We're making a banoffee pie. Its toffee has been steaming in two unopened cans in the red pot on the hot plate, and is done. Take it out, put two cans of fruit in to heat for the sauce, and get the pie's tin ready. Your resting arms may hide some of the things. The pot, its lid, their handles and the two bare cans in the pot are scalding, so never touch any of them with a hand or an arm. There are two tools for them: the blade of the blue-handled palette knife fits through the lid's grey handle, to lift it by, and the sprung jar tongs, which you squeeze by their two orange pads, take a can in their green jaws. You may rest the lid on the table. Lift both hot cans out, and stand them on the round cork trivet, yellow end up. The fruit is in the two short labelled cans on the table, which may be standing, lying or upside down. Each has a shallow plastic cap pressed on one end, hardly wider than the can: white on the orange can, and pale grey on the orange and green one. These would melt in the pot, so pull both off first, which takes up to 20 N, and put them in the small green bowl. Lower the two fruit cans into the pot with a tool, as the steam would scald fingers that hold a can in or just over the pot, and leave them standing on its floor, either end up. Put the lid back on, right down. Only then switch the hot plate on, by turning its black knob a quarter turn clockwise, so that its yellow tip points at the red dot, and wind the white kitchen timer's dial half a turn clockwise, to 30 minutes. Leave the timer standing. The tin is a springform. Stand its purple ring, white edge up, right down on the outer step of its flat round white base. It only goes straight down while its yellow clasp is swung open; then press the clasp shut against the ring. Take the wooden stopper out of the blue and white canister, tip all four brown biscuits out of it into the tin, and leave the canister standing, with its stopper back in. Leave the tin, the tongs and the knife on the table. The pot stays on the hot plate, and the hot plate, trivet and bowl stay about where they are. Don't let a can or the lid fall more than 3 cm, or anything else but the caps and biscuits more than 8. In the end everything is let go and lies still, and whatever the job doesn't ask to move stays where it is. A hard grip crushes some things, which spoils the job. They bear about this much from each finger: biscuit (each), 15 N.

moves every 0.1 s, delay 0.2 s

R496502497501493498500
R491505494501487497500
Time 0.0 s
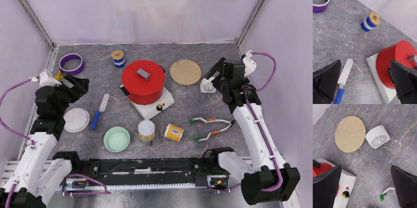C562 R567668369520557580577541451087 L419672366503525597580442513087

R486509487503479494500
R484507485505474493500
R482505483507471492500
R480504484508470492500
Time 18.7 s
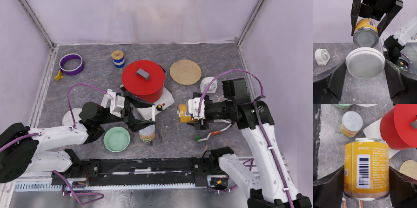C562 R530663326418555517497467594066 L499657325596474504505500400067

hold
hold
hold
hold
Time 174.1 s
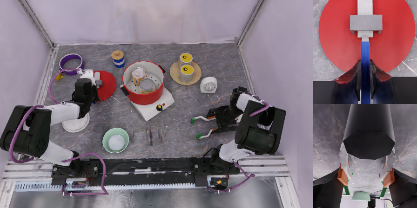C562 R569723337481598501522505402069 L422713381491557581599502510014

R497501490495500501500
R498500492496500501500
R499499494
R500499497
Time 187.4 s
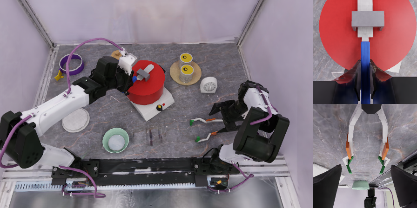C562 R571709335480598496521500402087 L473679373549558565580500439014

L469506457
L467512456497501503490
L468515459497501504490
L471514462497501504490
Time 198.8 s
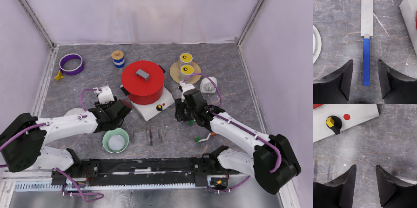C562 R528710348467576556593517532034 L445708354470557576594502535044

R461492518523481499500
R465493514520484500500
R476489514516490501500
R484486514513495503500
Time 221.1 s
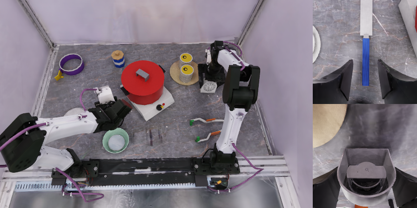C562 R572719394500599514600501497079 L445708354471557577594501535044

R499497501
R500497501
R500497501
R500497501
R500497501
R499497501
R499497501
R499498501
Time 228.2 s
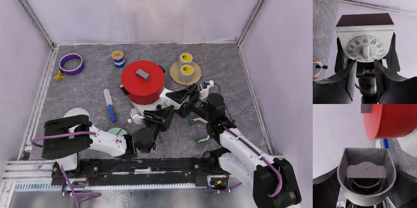C562 R515679350427519565517598491079 L516678340539503592486401509032

L498499505
L498499503
hold
hold
hold
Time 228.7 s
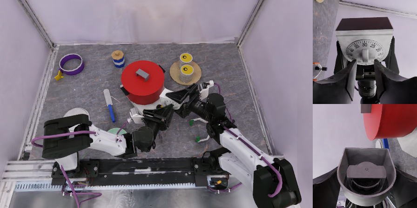C562 R515679350427519565517598491079 L515677341538503593485402509032

hold
L500500500500500500468
L500500500500500500468
L500500500500500500479
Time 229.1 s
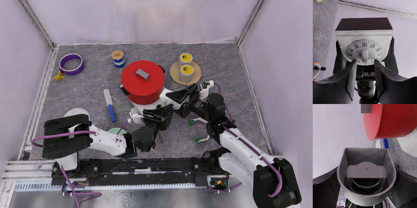C562 R515679350427519565517598491079 L515677341538503593484402509021

L500500500500500500492
L500500500500500500492
L500500500500500500492
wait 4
L500500500504500508492
L500500500507501517492
L500500500515501533492
L500499500520501546492
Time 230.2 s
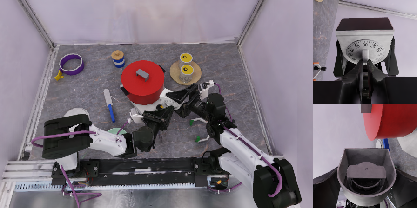C562 R515678350427519565517598491079 L515677341538503593486401509009

R500498500 L500498500525501557492
R500498500 L500498499527501562492
R500498500 L499498499528501564492
R500498499 L498497499528501565492
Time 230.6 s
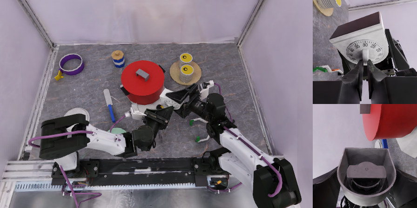C562 R516679350427520566518598490079 L515678342538502593522403494009

R499497498 L497497499529501566492
R498497498 L497496498529501566492
R498498498 L496496499529501566492
R498498498 L497496498529501566492
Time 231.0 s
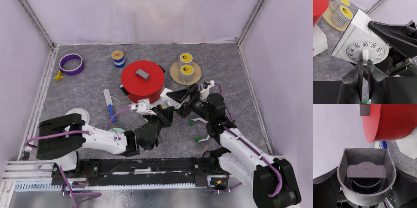C562 R516679351428520567518598490079 L516678342537502593570434474009

R499500497 L497498498529501566492
R499502497 L498500497529501566492
R499503497 L498500497529501566492
R499503497 L498500497529501567492
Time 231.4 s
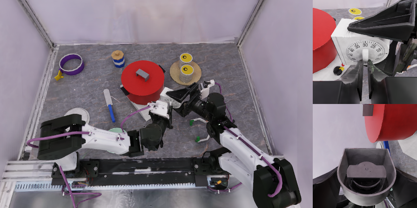C562 R516678351428518567517598491079 L516676342537502593593490463009

R499503497 L499500497529501567492
R499503498 L499500497528501566492
R499502498 L499499497528501566492
R499501498 L499498497528502565492
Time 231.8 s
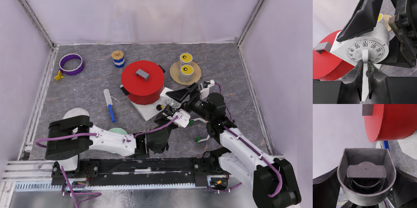C562 R516678351428519566517598491079 L516676342536502593579552468009

L500498497525502557492
L500498497521501549492
L500498497515501533492
L500498497509501521492
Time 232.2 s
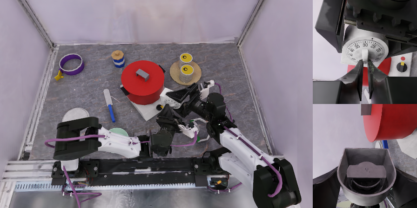C562 R516678351428519566518598491079 L516677342537502593532593485009

L501499498505500511492
L501499498503500506492
L501500497502500504492
L501500497501500503492
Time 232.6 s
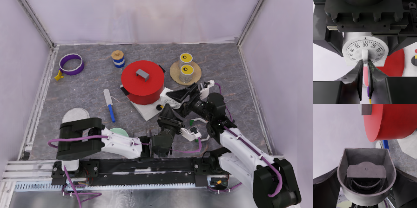C562 R516678351427519566517598491079 L516677342537502593517598491009

L501500498
L501500498
L501500498
L501500498
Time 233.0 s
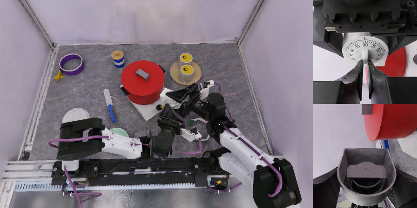C562 R515678350427519566517598491079 L516677342537502593515599492009

hold
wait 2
L502500500500501500522
L502500500500501500522
L501500500500501500520
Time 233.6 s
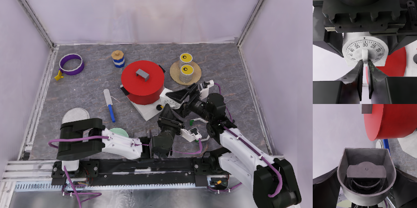C562 R515678350427519565517598491079 L516677341536502593514599492009

R503500504501503500490
R504500505501504500490
R504500505501504500490
R504500505500504499490
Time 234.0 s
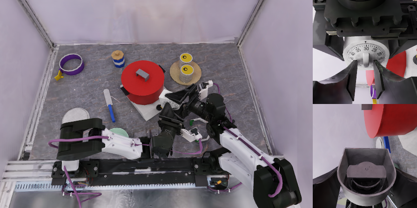C562 R515678349425519564517598491079 L516676341537502593515599492029

R503500505500503500490
R503500504
R502500503
R501500502
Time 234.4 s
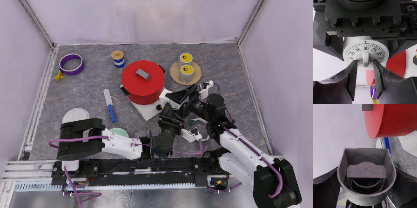C562 R515678349426518564517598492079 L517676341538502593515599492029

hold
hold
hold
hold
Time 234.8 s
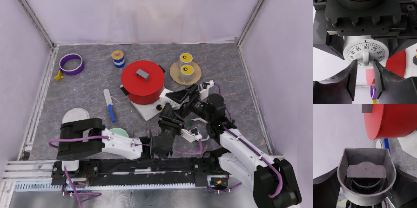C562 R515678350427518565517598492079 L517676341538502593515599492029

L491500487500498500500
L483500474
R499502499499499499490 L479500461
R499504497499498498490 L476494455
R505510500497496493490 L481486470500498495500
R512516503495493488490 L486485486500497494500
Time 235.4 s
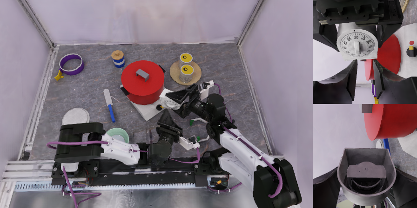C562 R515678350427518565517598491079 L514680333540504592509599492029

R523519511493491481490 L490488499499496494500
R529517516492488477490 L491492502499496495500
R531514516492486475490 L492492503499496495500
R532517513491484474490 L493492503499496495500
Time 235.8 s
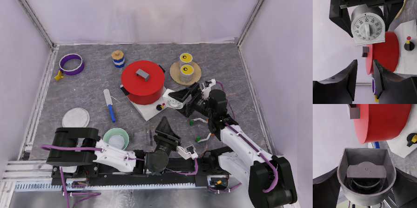C562 R521683354429529564527595486079 L513678326541503591510599492029

R532521508489483474490 L493492503499497495500
R533523507488484474490 L494493502499497495500
R534522506488484474490 L496494501499498496500
R535520506488485474490 L497498501
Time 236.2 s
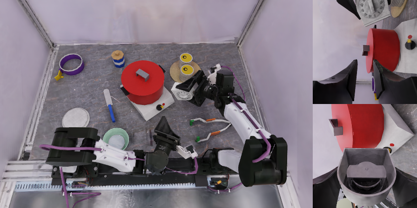C562 R532685365435550557551584483079 L512677326539502592511599493029

R538520508487486474490
R540520509487487473490
R541520509486487473490
R541520507486488473490
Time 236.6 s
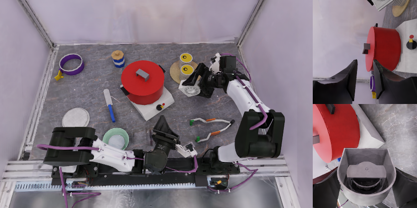C562 R542690373445569546571568484079 L511676327538502593515599492029

R542518507485488473490
R543517506485489473490
R544516507485489473490
R545516506485489473490
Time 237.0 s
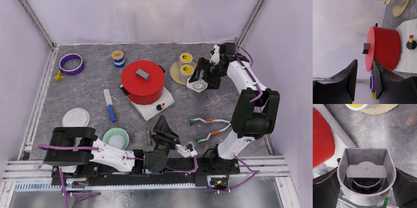C562 R553695382461585536588546486079 L511676327538502593515599492029

R545515506484490473490
R545514506484490473490
R538512505485491478490
R531509503487492482490
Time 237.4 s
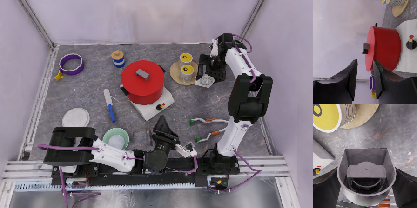C562 R564700391481594528597522491079 L511676327538502593515599492029

R519504494489494488490
R511500487491496493490
R506497482492497496490
R504496483492497498490
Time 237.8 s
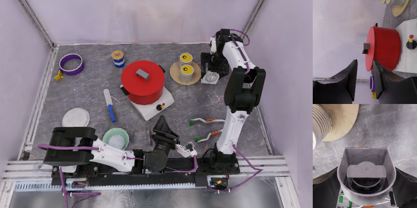C562 R572704398496597522600506495079 L511676327538502593515599492029

R502496484493497499490
R501496485493498499490
R500496487494498499490
R500497489495499499490
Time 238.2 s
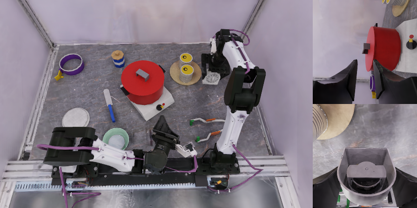C562 R572704397497598520600503497079 L511676327538502593515599492029

R500498491496499500490
R500500494
R500500497
hold
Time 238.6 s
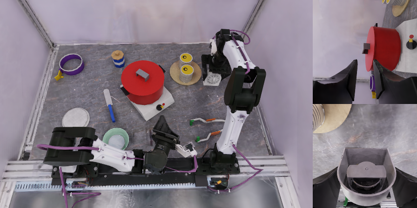C562 R573703394498599516600502498079 L511676327538502593515599492029

hold
hold
R499501502
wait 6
R500508504502501500490
R500514506
R500524505
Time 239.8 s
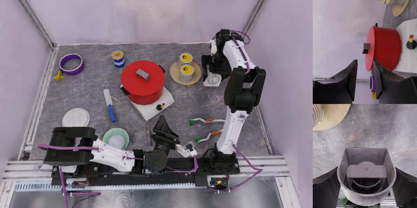C562 R573702393498599515600502498079 L511676327538502593515599492029

R500533501
R499534496
R499530496
R499524497
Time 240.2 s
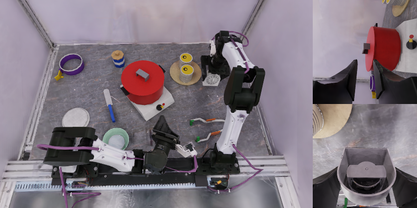C562 R573707396498598518600502498079 L511676327538502593515599492029

R500520497
R500519496
R500519494
R499518493
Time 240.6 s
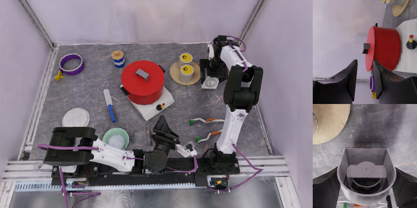C562 R573713396498598518600502498079 L511676327538502593515599492029

R499517492
R499516492497500500490
R500516492497500500490
R500513492497500500490
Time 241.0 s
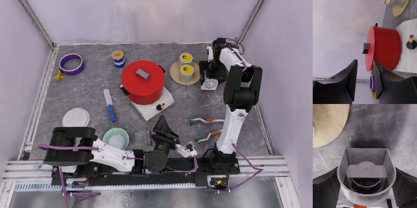C562 R573716396498598518600502498079 L511676327538502593515599492029

R500511491497500500490
R499509491497500500490
R499508491497500500490
R499508491497500500490
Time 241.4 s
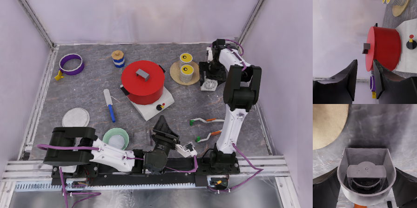C562 R573717396498598518600502498079 L511676327538502593515599492029

R500508491497500500490
R500507492
R500504495
R500502497
R500502497
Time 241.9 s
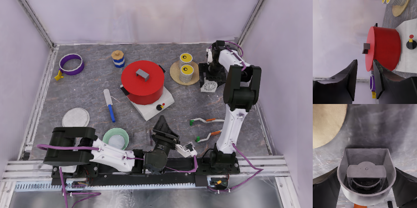C562 R573719394498599516600502498079 L511676327538502593515599492029

R500502497
R500502497
R500502497
R500502497
R500502497
R500502497
R500502497
R500502497
R500502497499500500514
R500502497499500500509
R500502497499500500509
hold
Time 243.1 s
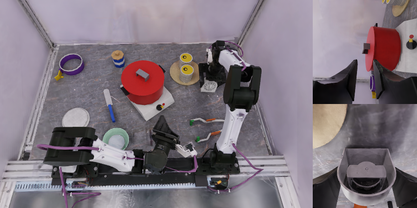C562 R573719394498599516600502498082 L511676327538502593515599492029

R501496504
R501496504
R501496504
R500496504
R500496504
R500497503
R500498502
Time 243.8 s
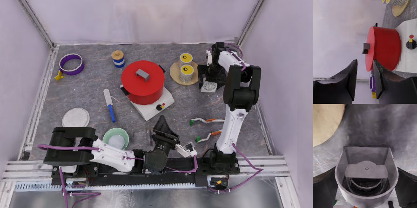C562 R573720393498599515600502498087 L511676327538502593515599492029

hold
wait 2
R500496498 L490503509497500499500
R500492496499500500500 L480507517493500498500
R500486495 L463508531488498496500
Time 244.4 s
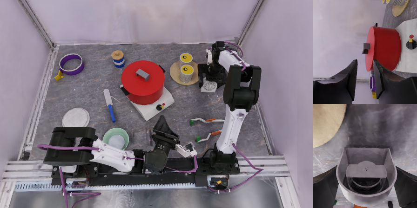C562 R573719394498599516600502498087 L511676327538502593514599492029

R500479494499500500500 L452501538484497491500
R500471493 L447496541481496487500
R500463492 L445500540480497486500
R500458493 L447507538478498488500
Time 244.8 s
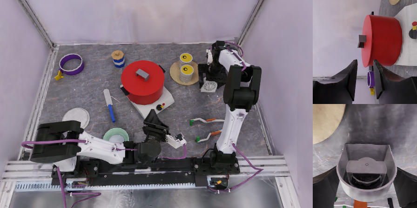C562 R573718393498599513600502498087 L499679337534510594515598484029

R500455495 L447513537477498490500
R500464498504500500500 L449514535476499489500
R500475498503500500500 L450514534476499489500
R500485496 L451515532475499488500
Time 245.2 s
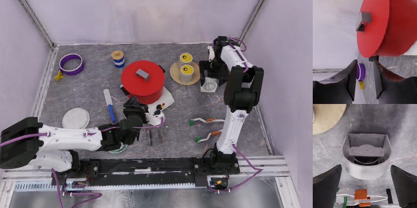C562 R573710392498599513600502498087 L479677352528522593530591470029

R499489497 L453515531475500487500
R500489499 L455513531474500486500
R500489500 L458507532476500484500
R500489500 L462500534477499482500
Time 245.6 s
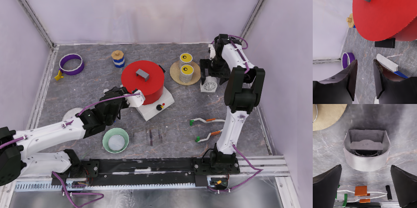C562 R573708391498599513600502498087 L458682365522540589541579455029

R500489500503500500500 L464499536479499481500
R500490500 L465505537478499482500
R499494500 L465509537478499482500
L465510537478499483500
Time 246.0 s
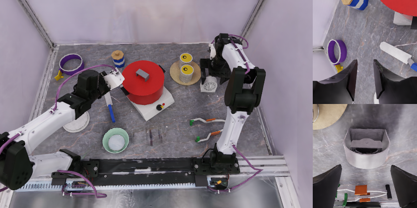C562 R573706391498599514600502498087 L438684378519555581556562445029

R500504499 L466509538479498483500
R500505499 L466510539480498484500
R500505499 L466512539481498485500
R500505499 L466514538482498485500
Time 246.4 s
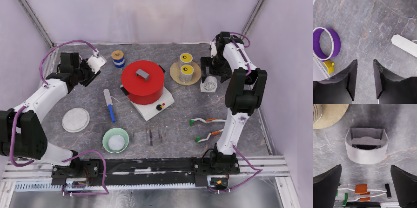C562 R573704392498599516600502498087 L421690392520569569569540440029

R500505499 L466516538482498486500
R500505499 L469515535484499487500
R500505499 L473514533485499488500
R500504499 L478512528487500489500
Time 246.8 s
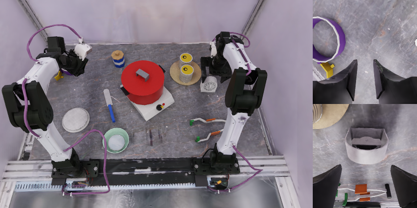C562 R573704392498599516600502498087 L405697406524578558578520441029

R500504499 L481509525488500490500
R500504499 L487505521492501492500
R500504499 L491502517494501494500
R500504499 L500497506496502495500
